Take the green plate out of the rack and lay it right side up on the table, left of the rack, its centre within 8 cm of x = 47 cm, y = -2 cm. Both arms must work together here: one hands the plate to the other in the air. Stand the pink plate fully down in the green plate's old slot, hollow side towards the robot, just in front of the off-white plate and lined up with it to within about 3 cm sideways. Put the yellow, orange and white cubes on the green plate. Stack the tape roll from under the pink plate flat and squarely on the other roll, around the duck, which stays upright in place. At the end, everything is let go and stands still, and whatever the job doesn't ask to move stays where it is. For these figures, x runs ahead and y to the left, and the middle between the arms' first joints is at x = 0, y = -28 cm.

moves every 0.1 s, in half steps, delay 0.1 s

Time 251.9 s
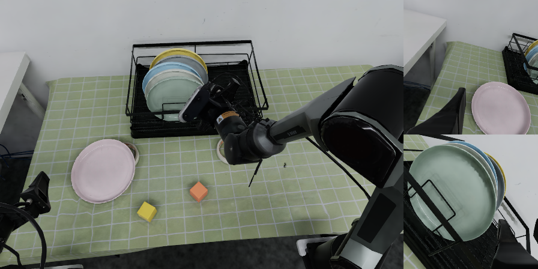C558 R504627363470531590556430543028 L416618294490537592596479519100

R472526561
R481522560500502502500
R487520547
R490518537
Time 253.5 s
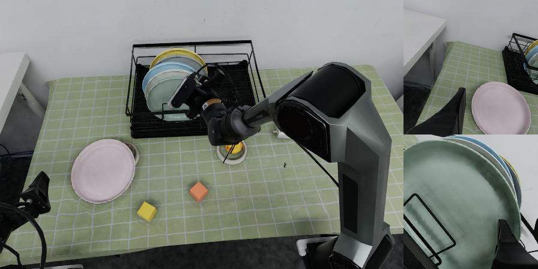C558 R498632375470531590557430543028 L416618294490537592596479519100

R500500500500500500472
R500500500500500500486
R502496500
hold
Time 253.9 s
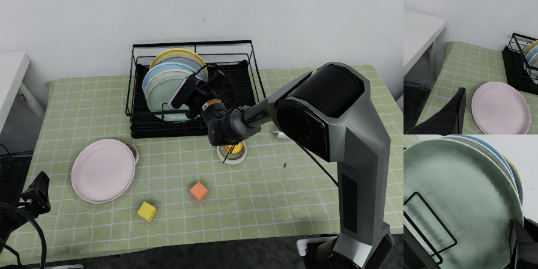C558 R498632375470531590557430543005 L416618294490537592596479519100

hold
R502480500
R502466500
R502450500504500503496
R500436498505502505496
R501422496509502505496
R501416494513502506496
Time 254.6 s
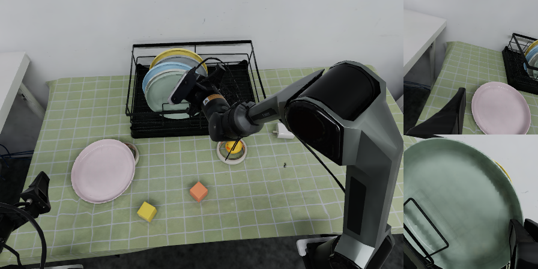C558 R499626375470531590557430543005 L416618294490537592596479519100

R503408494514502504496
R501402494512502504496
R501398496508502503496 L505498507494504497500
R498396500503500505496 L510498514488506496500
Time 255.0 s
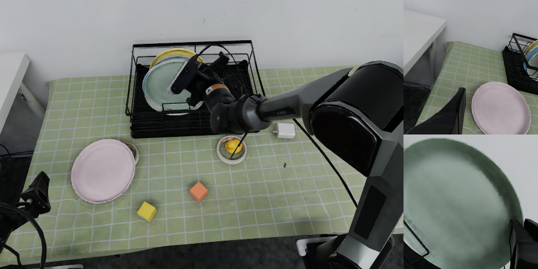C558 R500614375471527592557428539005 L416618294490538592596479519100

R492404497498500514496 L520494529483512493491
R489412492490500525496 L528480543485514494491
R486442486481502542496 L547470574489520490482
R483466481474502553496 L563466601494524487486
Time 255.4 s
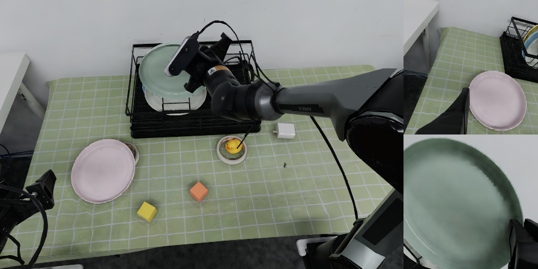C558 R499603374468529590563436543005 L420620299499551586597479513085

R481488477468504560496 L579462628506524485476
R479498477466506564496 L589458643517520482482
R480502475466508564496 L592456650529514482474
R480506473464508561496 L594456650535508483482
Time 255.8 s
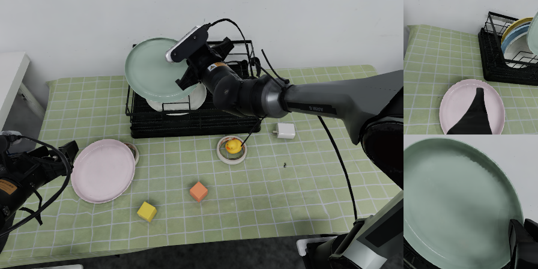C558 R496605370462535586581468549005 L434617319515550585596472499054

R482504475470506552496 L581458634537504483481
R483500479473506544496 L569462616537500485488
R488494484481504533496 L550468585530498488490
R490490488488504524496 L535474560524498491495
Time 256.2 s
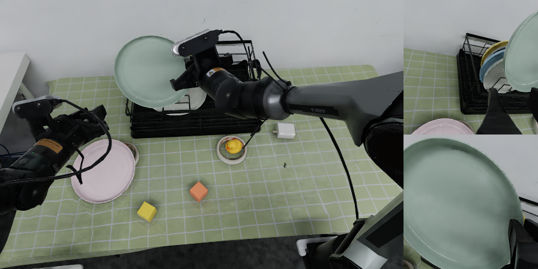C558 R494608367457540581588496548005 L447614338521535591594467491033

R493486493494502515496 L517480535515496494500
R495482495498502510496 L507484519509498495500
R496482497501500506496 L502486510507498495500
R496480497503500507496 L503488509505498497500
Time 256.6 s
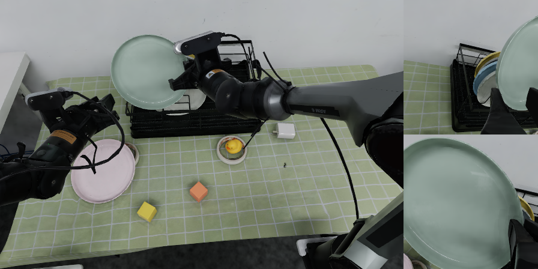C558 R494609367456541580588501547005 L449613342520530593594466491031

R496480497503500507496 L503488509
R498482498 L503490509
R498488500 L501492506
R498494500 L499494504
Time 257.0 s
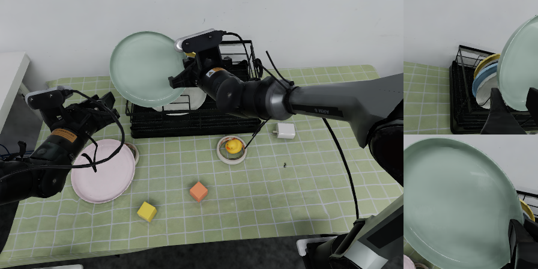C558 R493607366455539580588504547005 L449612343520529594593465491031

hold
hold
hold
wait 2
L504504525
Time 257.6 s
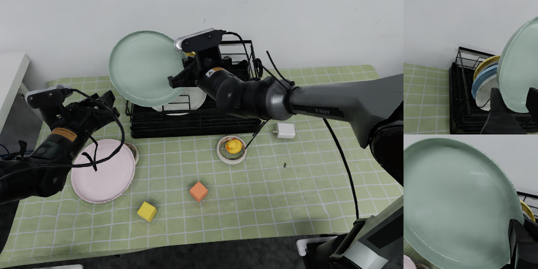C558 R493606366455539581588503547005 L449611343520528594593465491031

L509508548
L511512562502500500500
L511512562
L510510550
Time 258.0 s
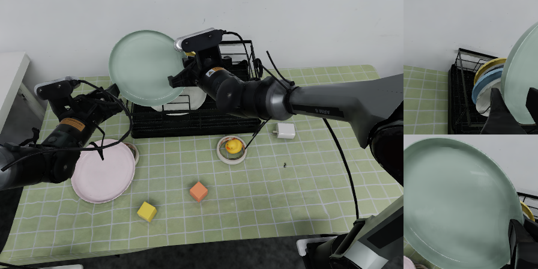C558 R493606366455539581588503547005 L450613351519528594593465492031

L508508540
L505506523
L502502510
L500500502500502500469
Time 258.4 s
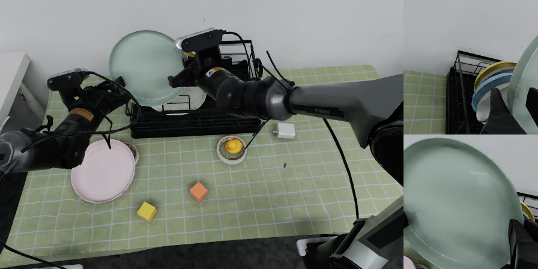C558 R493606366455539581588503547005 L451615356519528594593465491031

L500500500502502500469
L500500500500502500484
hold
hold
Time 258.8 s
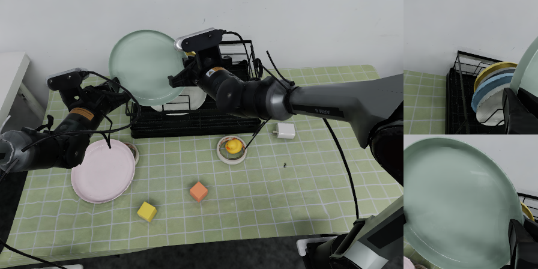C558 R493606366455538581588503547005 L451615357519528594593465491004

hold
hold
hold
hold
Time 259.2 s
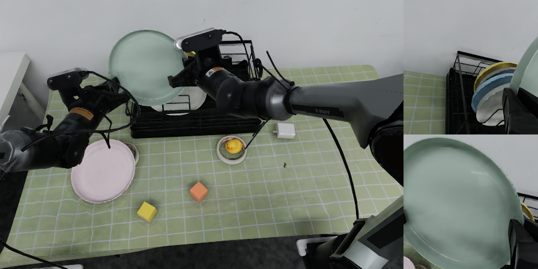C558 R493606366455538581588503547005 L451615357520528594593465491004

hold
R500500500498500500526
R500502500498500500526
R500502500498500500518
hold
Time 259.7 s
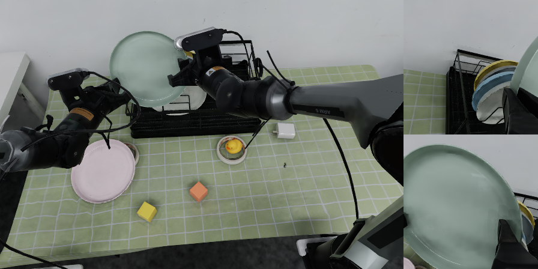C558 R493606367455538581588504547029 L452615356520529594593465491004

R500504498 L498496502
R500504498 L498496502
L498496502
R512492476
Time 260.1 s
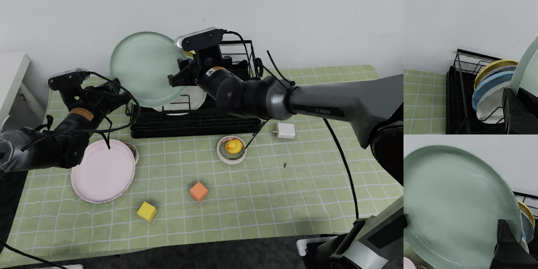C558 R493606366455539581588504547029 L452615356520529594593465491004

R526482451
R511502429485492506500
R488532419468484511500
R461562423449480514500 L474496498496492501496
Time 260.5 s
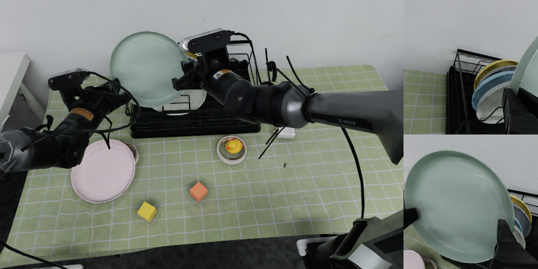C558 R495604358452541577587510549029 L452615356520529594593465491004

R446578429439480515500 L448496494489486504496
R437584434436484510500 L401496485477476505496
R431588439432486506500 L364498479465468505496
R432586441438488498500 L344514472453464501496
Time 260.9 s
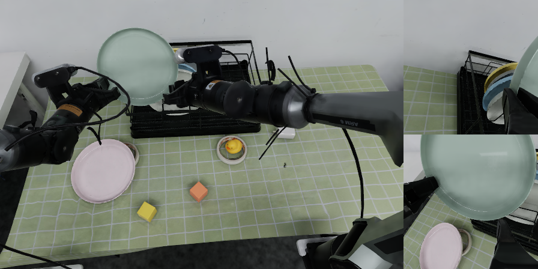C558 R486614348441559556580533550029 L438614355509537592594467504004

R452570454450496494500 L394516478464476500496
R454574455451498486500 L400520480462476498496
R449586450449500478500 L404536481457478493496
R436598440441502473500 L392556479447476488496
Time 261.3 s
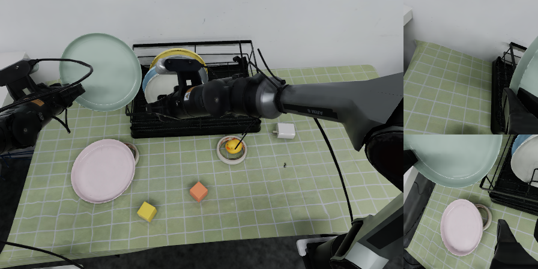C558 R476624340442574535580544540029 L418618352495557582592470527004

R434608431443508463500 L404578479442480481496
R434610429450514454500 L416596479439484476496
R447596439465516454500 L430606479438490472496
R461584450476516458500 L436608480438492466496
